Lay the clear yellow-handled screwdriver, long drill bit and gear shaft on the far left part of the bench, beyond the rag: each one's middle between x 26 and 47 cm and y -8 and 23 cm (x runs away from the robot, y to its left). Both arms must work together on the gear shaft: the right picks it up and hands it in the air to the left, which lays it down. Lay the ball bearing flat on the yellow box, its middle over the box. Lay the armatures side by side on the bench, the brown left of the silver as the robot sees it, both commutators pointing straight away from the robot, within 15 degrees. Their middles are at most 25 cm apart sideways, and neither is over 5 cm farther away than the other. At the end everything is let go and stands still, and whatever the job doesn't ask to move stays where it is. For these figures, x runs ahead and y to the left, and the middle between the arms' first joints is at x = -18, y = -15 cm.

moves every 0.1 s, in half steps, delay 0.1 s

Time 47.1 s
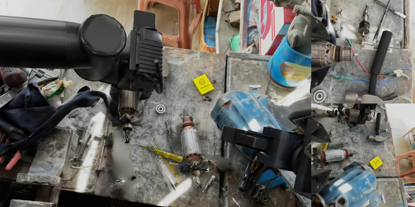C568 R534633287473587540594534490051e620578210 L476670321476597509597524496052e413578296

L503506432500512500490
L493506430498514500490
L485508430498514502490e487484495
L471508435500512502490e479478490
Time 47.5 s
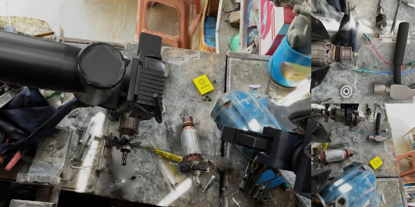C568 R534633287473587540594534490051e620578210 L476671307477597511596524488052e410577295

L464506438500512500490
L474504465
L477512470500504500490
L477516470500504500490e493486495
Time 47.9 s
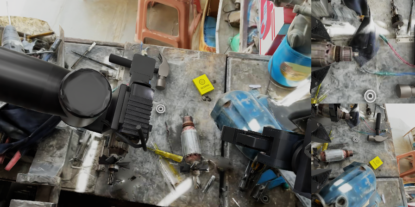C568 R534633287473587540594534490051e620578210 L472672299479597514596524483052e407575294

L473520461497506503490e495484495
L482510482
L492516492
L494522491
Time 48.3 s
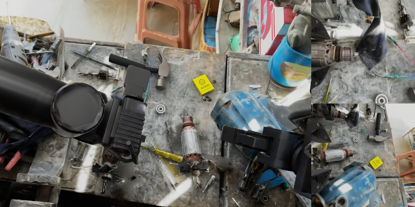C568 R534633287473587540594534490051e620578210 L469674295478597514595524480052e406573293

L491526488e511494504
L493522487e513490503
L493516495500502502490
L495514497
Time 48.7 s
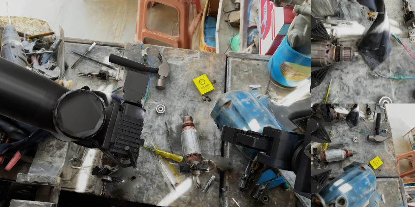C568 R534633287473587540594534490051e620578210 L468678294478597514595524480052e407573294

L494516493
L496518491
L496516491e509494502
L496510493498502500524e509492502
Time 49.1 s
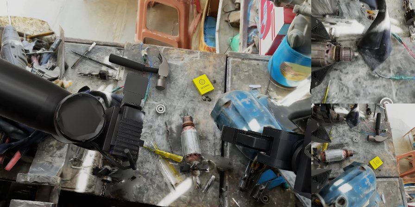C568 R534633287473587540594534490051e620578210 L468680293479597514595524480052e408573294

L495504497500502500524
L497504497500502500521
L494506493498500500509
L495508495
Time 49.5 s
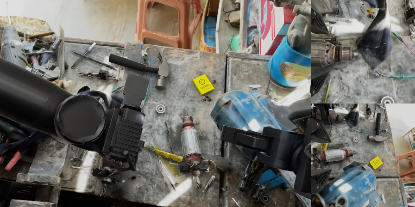C568 R534633287473587540594534490051e620578210 L468680293479597514595524479074e409572294

L497506495
L497504497
hold
hold
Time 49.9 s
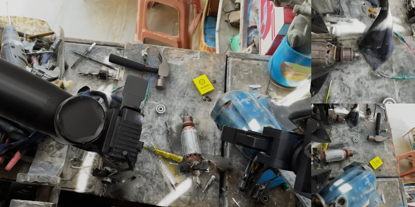C568 R534633287473587540594534490051e620577212 L467681293479597514595524479074e408572294

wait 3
R490508500502486498500 L500474508
R478518501503476493500 L503450516
R473524500503472493500 L514442544503496495500
R471526498503470493500 L518452562503492493500
R473526498503472493500 L516466572503490493500
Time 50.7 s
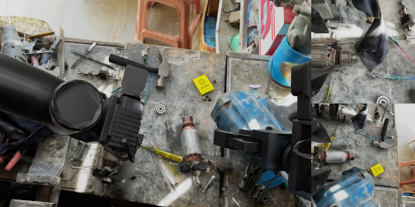C568 R529637287470588537595529509051e619577217 L468672298479597511595523481074e406568293

R471526498503472493500 L518472574503490493500
R473524498500472492500 L518478572503490493500
R473524498500472492500 L518480574503492493500
R471524498503470493494 L516480572501492496500e503514503
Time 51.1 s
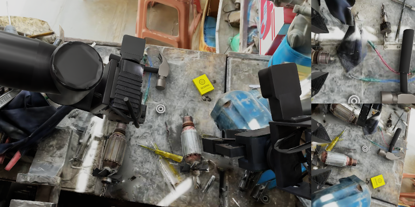C568 R524641287468589533593523528051e617576225 L471669311483598511597519487074e406567292

R471526498503470493494 L512480573501490496500e501520506
R473526498503472493500 L507486568500490492500
R473524498503472493500 L498486568500490492500
R472524496503472493500 L491482570501490494500
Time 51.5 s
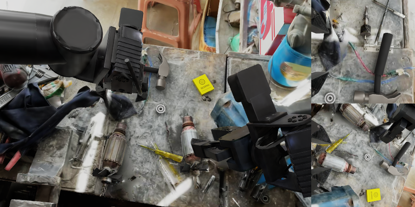C568 R519646287466590528586518548046e613576234 L472665325486599510599515493074e406569293

R471524498503472493500e476510548 L486480569501490494500
R471524496502470491500e474512549 L484482567501490494500e494518499
R469524497501470494500 L480482566501490494500e492522502
R469524499501472494500 L472486561500488492500
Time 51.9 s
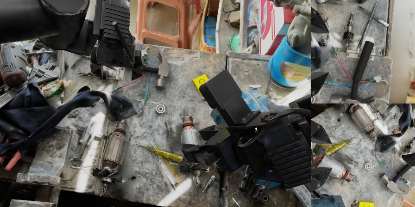C568 R514651287466591523575512565046e609577243 L468662338489599509599511499074e406571293

R471524498503472493500 L469484562501488494500
R471522496503470493500 L466482561501490494500
R471522496503472493500 L466482559501490494500
R471522498503472493500 L463482557501490494500e500518502
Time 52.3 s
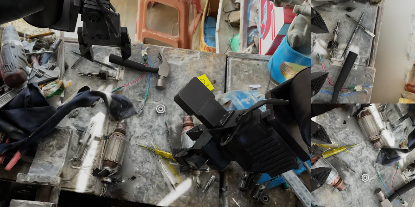C568 R509656287466592518561507579046e603577251 L461659350493599508600507506074e405573293

R471522496503470493500 L461482558501490494500e503522503
R481512498501482496500 L477492534499494496500
R483512498501486496500 L477494527500494498500
R484514500501484496500 L480490529499496496500
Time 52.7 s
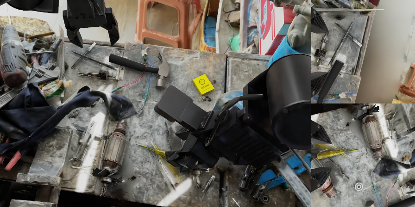C568 R505659287468593515549503587046e598578257 L455657357495600507599504510074e406575294

R481514496501482496500 L477488534501494496500
R487508499502490498500 L488492521
R489506496500492498490 L491494516e503516503
R491506498500490498490 L491494516500498498500e505518503
